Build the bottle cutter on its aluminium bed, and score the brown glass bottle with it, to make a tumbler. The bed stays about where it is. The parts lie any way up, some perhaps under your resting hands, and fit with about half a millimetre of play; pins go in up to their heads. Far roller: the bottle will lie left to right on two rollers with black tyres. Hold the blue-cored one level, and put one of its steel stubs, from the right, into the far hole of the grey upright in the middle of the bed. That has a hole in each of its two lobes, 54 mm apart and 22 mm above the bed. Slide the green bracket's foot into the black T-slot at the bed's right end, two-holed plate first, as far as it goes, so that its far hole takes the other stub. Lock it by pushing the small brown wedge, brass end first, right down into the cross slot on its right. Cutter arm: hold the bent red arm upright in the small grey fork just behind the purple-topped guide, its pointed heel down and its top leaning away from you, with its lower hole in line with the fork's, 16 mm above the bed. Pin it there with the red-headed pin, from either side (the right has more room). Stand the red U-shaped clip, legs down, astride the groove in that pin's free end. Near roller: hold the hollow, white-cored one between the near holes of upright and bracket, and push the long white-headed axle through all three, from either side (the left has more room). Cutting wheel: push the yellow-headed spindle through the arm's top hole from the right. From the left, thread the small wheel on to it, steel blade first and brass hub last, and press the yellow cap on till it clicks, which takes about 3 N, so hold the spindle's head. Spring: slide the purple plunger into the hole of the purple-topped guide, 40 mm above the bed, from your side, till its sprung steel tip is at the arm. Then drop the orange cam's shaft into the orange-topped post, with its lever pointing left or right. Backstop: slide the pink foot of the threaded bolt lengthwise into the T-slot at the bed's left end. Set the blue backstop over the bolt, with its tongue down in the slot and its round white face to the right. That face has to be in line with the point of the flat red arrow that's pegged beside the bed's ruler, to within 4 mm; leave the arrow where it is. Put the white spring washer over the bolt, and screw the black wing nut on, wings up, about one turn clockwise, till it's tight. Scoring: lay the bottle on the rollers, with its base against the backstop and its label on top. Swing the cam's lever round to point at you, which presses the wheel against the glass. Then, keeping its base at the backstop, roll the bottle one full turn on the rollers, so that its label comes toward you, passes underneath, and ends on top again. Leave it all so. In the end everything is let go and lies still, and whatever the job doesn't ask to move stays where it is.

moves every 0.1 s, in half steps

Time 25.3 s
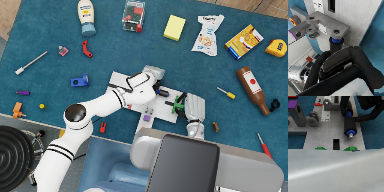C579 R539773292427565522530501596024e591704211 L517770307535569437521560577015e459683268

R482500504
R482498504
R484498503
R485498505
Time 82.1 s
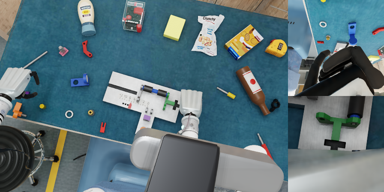C579 R544773293465594504515501599027e583691235 L409733301557582494509501600026e380638222

R500500500500500500490
R500500500
hold
hold
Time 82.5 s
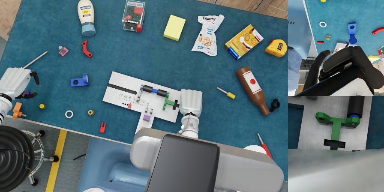C579 R544773293465593504515501599027e583691235 L409733301557582494509501600026e380638222

hold
R499500496
R498500492496498499490
R498500492
R499500496
hold
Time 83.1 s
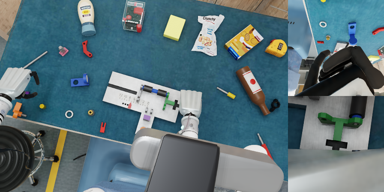C579 R544772292465594503515503599027e583690235 L409733301557582494509501600026e380638222

hold
R500506498
R500510500
R500514500
R500500500500500500490
R500500500
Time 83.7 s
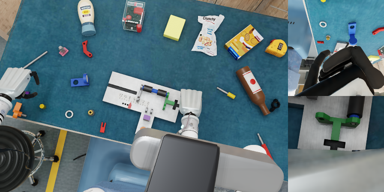C579 R544773293465594504515502599027e583690235 L409733301557582494509501600026e380638222

hold
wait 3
R501502496
R500502490498498500490
R500500492
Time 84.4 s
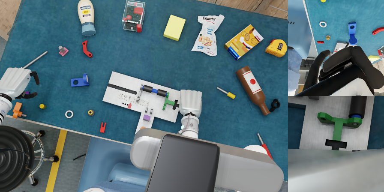C579 R544772292465594503514502599027e583690235 L409733301557582494509501600026e380638222

R501502496
R502502498
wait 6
R502504500
R502506500
R502508500
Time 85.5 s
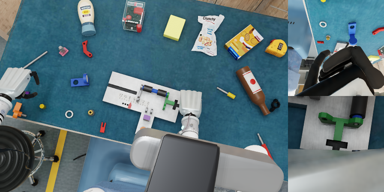C579 R544773292465594503514502599027e583690235 L409733301557582494509501600026e380638222

R500500500
R500500500
hold
hold
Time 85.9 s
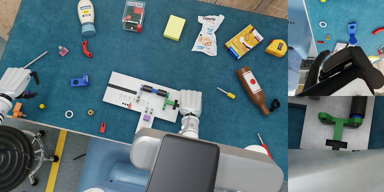C579 R544772292465594503514502599027e583690235 L409733301557582494509501600026e380638222

hold
R502500498
R501498496
hold
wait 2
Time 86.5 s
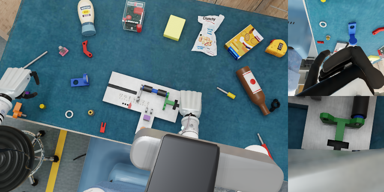C579 R544772292465594502514503599027e584690235 L409733301557582494509501600026e380638222

R502498502
hold
hold
R502500502
R502500502
R502498502
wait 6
R500502502
R500506502
R500508502
R498510498
R497512497
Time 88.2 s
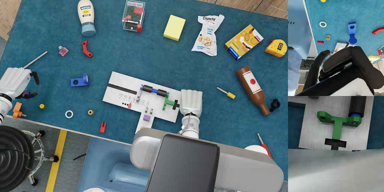C579 R545773293465594504514501599027e583690235 L409733301557582494509501600026e380638222

R496514493
R500500500500500500490
R500500500
hold
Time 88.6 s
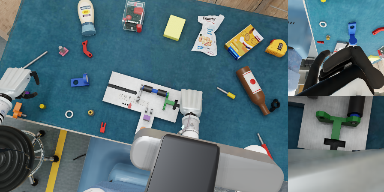C579 R545773293465594504514501599027e583690235 L409733301557582494509501600026e380638222

hold
hold
R498500500
R498496500
R495496495
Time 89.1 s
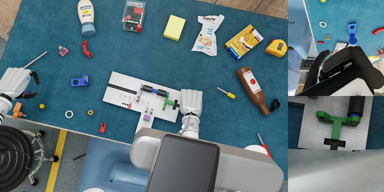C579 R545772293466594503514502599027e583690235 L409733301557582494509501600026e380638222

R492496490498500500490
R490496490497500503490
R491498496
R496496501
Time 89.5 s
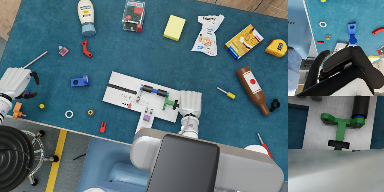C579 R544772291465594502514504599027e583690235 L409733301557582494509501600026e380638222

R496498501
R496498501
R497498503
R497498503
R497498503
R496498501
R496498501
R498498502
R498498502
R496498501
R496498501
R498498500
R498498500
R496498501
R496498501
R496498501
R496498501
R496498501
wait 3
R498502500
R498506500
R498508500
R498512498
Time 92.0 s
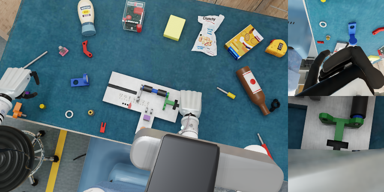C579 R544772292465594503515502599027e583690235 L409733301557582494509501600027e380638222

R497512497
R500500500500500500490
R500500500
hold
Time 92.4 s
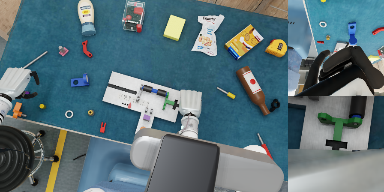C579 R544772293465594503515502599027e583690235 L409733301557582494509501600027e380638222

hold
hold
R500498500
R500496500
R498496500
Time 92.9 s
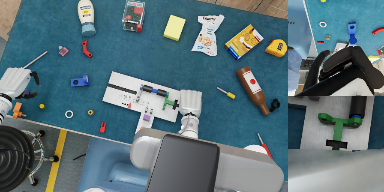C579 R544772292465594503515502599027e583690235 L409733301557582494509501600027e380638222

R498496502498498500490
R499496504
R498498502
hold
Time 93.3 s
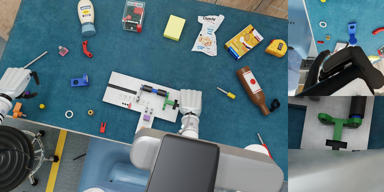C579 R544772293465594502514504599027e583689235 L409733301557582494509501600027e380638222

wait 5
R498502502
R498504502
R498508500
R498510498
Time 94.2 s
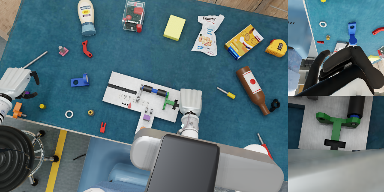C579 R544772294465594503514503599027e583690235 L409733301557582494509501600027e380638222

R497512497
R497514495
R500500500500500500490
R500500500
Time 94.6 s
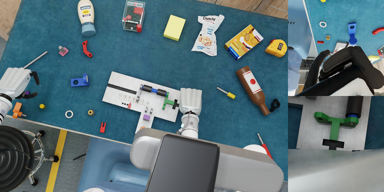C579 R544773294465594504514501599027e583690235 L409733301557582494509501600027e380638222

hold
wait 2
R500500500
R500496500
R501496494
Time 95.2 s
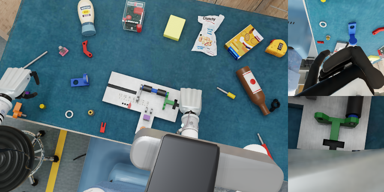C579 R544772294465594503514502599027e583690235 L409733301557582494509501600027e380638222

R503496487496500501490
R504498489
R503500495
R504502499
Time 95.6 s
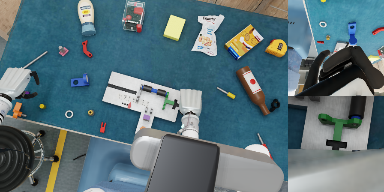C579 R544772293465593502513503599027e584689235 L409733301557582494509501600027e380638222

R506502499
R506502499
R506502499
R506502499
R506502499
R504502499
R504502499
R504502499
R504500499
R504500499
R504500499
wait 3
R502504500
R502508500
R500510500
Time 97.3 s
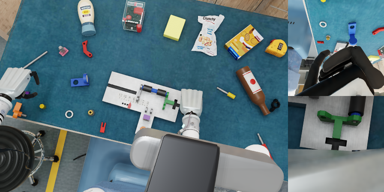C579 R545772293465594502514503599027e584689235 L409733301557582494509501600027e380638222

R498510498
R497512497
R497514497
R500500500500500500490
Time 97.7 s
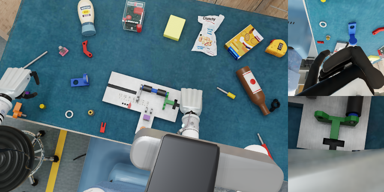C579 R545772294465594503514502599027e583690235 L409733301557582494509501600027e380638222

R500500500
hold
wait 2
R500500500
R500496500
